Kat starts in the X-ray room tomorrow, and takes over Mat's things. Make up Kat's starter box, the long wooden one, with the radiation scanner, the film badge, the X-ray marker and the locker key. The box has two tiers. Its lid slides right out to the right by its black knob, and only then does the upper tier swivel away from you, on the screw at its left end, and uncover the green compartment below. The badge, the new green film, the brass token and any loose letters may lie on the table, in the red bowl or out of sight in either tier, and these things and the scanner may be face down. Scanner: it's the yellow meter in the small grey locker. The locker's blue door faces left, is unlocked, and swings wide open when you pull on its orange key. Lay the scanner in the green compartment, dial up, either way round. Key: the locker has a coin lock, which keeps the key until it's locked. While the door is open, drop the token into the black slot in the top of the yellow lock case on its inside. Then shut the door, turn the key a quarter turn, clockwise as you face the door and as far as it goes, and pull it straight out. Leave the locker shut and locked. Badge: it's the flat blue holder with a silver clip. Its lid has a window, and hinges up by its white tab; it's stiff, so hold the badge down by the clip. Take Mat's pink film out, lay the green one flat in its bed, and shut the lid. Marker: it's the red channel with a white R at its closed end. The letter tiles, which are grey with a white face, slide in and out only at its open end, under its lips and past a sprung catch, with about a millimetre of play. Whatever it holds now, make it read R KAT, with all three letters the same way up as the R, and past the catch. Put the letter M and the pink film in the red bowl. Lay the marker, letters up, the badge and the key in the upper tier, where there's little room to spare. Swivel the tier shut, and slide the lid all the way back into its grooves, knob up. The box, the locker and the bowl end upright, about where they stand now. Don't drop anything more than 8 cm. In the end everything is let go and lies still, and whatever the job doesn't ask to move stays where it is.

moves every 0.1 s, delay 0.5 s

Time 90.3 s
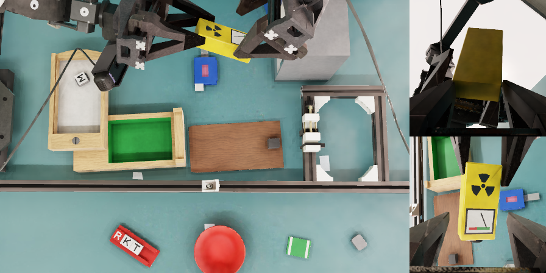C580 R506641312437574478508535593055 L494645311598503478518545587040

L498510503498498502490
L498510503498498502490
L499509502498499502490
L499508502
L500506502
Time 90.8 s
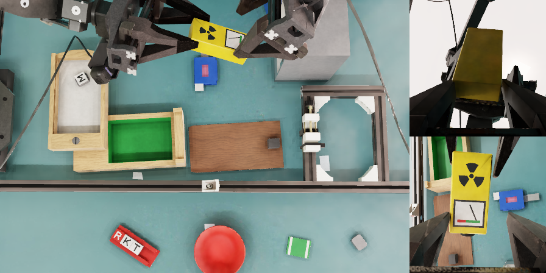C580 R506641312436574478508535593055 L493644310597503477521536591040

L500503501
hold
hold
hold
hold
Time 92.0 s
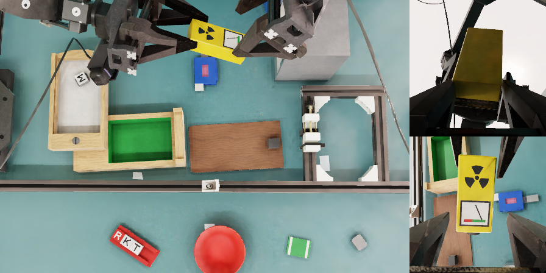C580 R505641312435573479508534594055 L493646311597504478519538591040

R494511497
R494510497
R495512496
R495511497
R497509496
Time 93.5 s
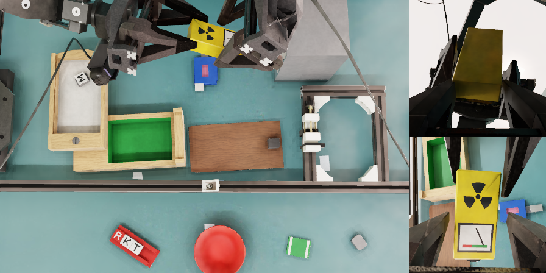C580 R500648310437574479508534594055 L493646311597504478519538591040

hold
R500500500500500499460
R500501499500500499460
R500500500501500500460
R500500501501500500461
R500500501501499500461
R500500501500500500461
hold
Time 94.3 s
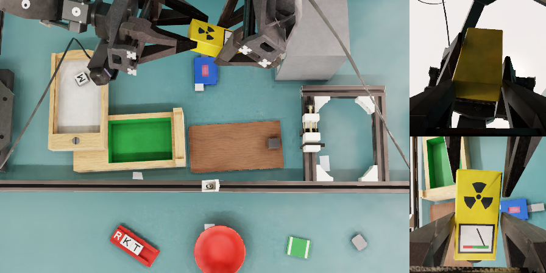C580 R499648310437575479509534594040 L493646311597504478519538591040

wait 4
L500500499500500500518
L500501500500500500518
L499500500500500500516
R500498499
hold
hold
hold
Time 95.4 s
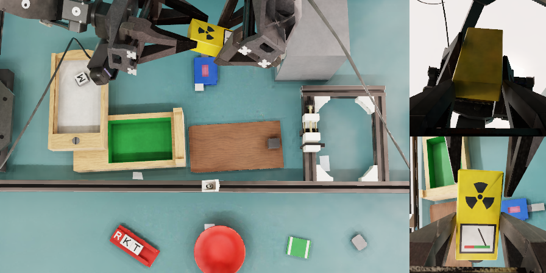C580 R499648310437575479509534594040 L493646311598504478518538591054

R500498499 L491500502
R500498499 L484500503
L480500505
L485500505
L487501503
L487501502
L487501502
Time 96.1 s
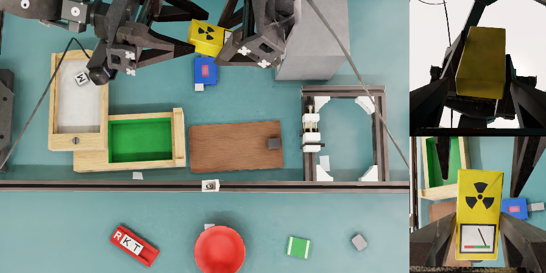C580 R499648310437575479509534594040 L491646311597504477520538591056

L488500504
L489501503
L488502503
L489502502
L492502502
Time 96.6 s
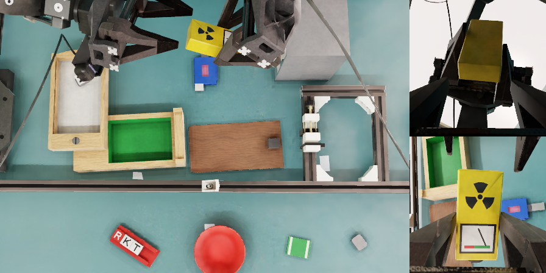C580 R499648310437575479509534594040 L486646313597504477520537591056

R500498501 L495502501
L496503500
L497502500
L497502501
L497502501
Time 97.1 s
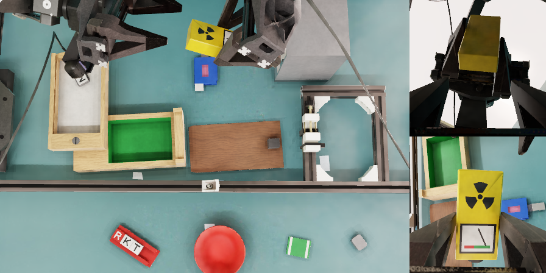C580 R499648310437575479509534594040 L483645314597504477520537591056

L498502501
L499501500
L499500500
hold
hold
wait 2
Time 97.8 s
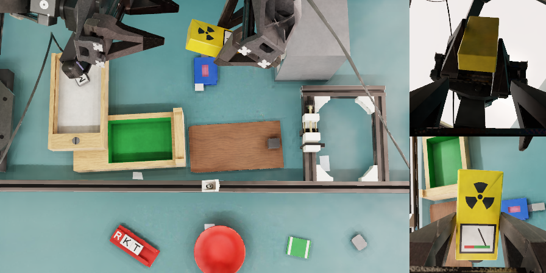C580 R499648310437575478509534594040 L482646314597504478519538591056

R481503483503497496490 L486505505487487509478
R462505468505495493490 L471511510475475518478
R451518453507492489490 L464513511467468520487
R449529449509491487490 L465514509464467518500
R454540457512492487490 L468514507461467514500
R458548464514493487490 L470515507459467511500
R464556470515493489490 L472515507458467508500
R468562474515494491490 L473515506458467507500
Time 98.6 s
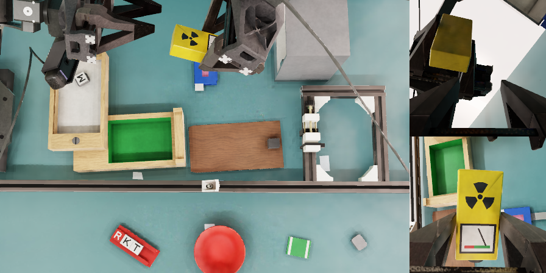C580 R489648302442579480507530595040 L473648317599517500489561579036

R476564480513495493490 L475513505458467506500
R481561485512496495490 L477512505458466506500
R488546492509498498490 L480507505460464505500
R492531496506499499490 L481504505461464505500
R495517499503500500490 L482503505464463507500
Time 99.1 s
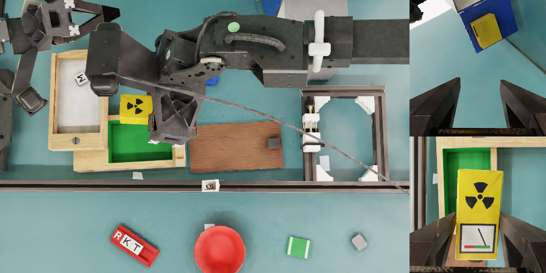C580 R472664287457590489500513599040 L460652321587539529454587520036

R497508501 L483503505465462508500
R499504500 L482504506466460509500
R499502500 L482503507468459510500
R500504500 L481504508469458512500
R500503500 L481504507470458513500
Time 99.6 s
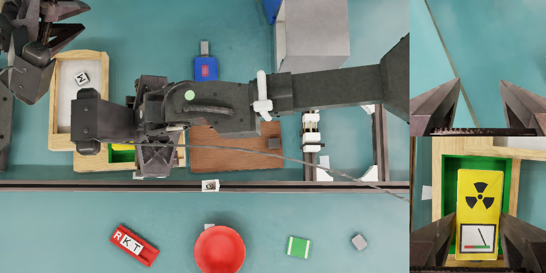C580 R466685281463593499495499600040 L447658322560571537464566434036

R500503499 L481503507473461513500
R500502499 L481502507476464513500
R500502498 L488501506483474509500
L493500506489483507500
L499498504495493503500
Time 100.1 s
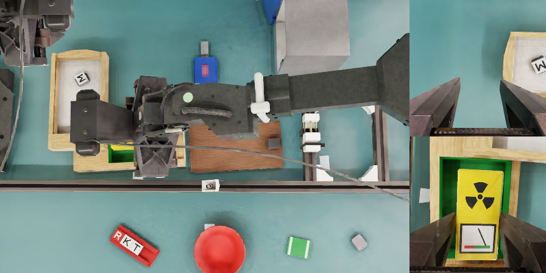C580 R465685282462593499496499600040 L437661324525594522516519403036

L501498504498498502500
L503497504
L504497504
L503497504
L504497504
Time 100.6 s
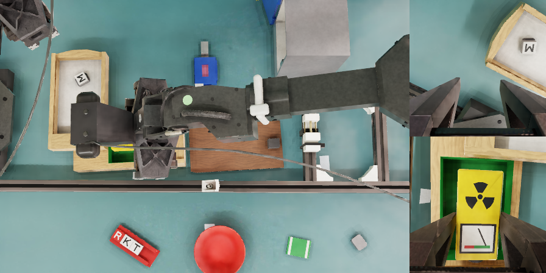C580 R466685281462593500496499600040 L430663325507600504551500414036

L503498503
L502499502
hold
hold
hold
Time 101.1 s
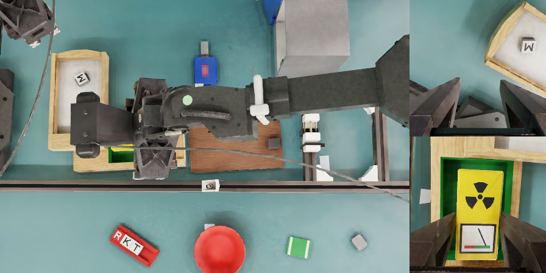C580 R465685281462593500496499600040 L431662325506600503552499414036

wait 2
R503507501
R504513501499499499490
R505514500
R505515499
R504516500
R504516502
R504515502
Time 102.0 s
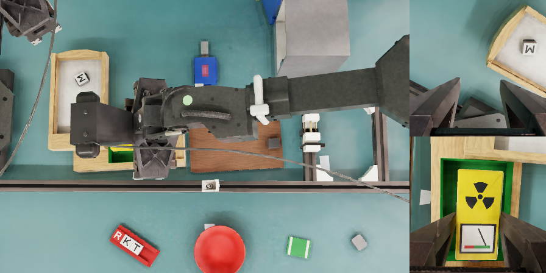C580 R465686281462592499496499600040 L431662326506600504551500414036

R503513502
R504514502
R504512501
R503512502
R502511502
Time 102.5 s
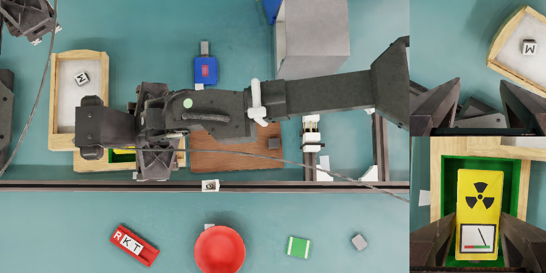C580 R466690281462592499496500600040 L431662326506600504551500414036

R503510502
R502506502
R503505502
R503504502
R502503502
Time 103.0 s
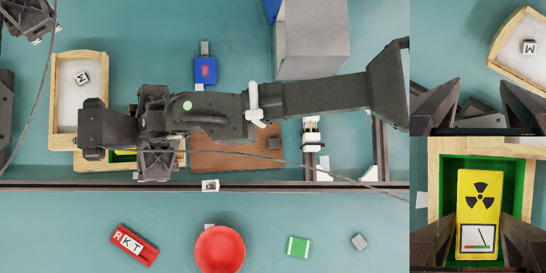C580 R465694281462593499496500600040 L431662326506600504551500414036

R503504502
R502503501
R502503502
hold
R501502501
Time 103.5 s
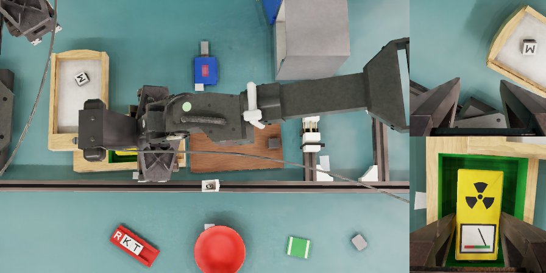C580 R465694281462593499495500600040 L431662326506600504551500414036

R501501501500500500514
R501501501500500500508
R501501501500500500506
hold
hold
R502501499
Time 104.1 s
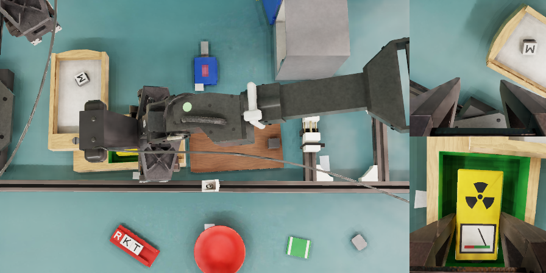C580 R466695280463593498495500600040 L431662326506600504551500414036

hold
R501500498
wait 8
R501488499 L506516483498500501500
R501476499 L513532465497500503500
R504463504499504500500 L515542454496502506500
R503450510498509502500 L514543454496502507500
R511442523494522502500 L507533467497501505500
R522445538491533499500 L503523478499500504500
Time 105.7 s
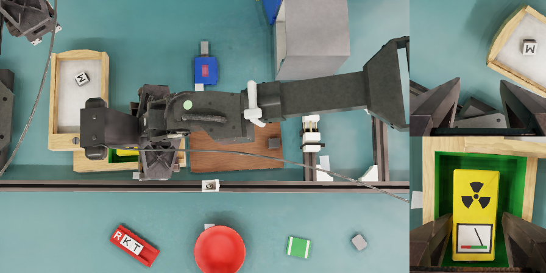C580 R466695281463593499495500600046 L432663325506600504552500414036

R530452550489543498500 L499513490
R534459554489548497500 L497508495
R535466552489550497482 L496504498
R535470549489551497482 L496503499
R535475548490551497489 L495503499
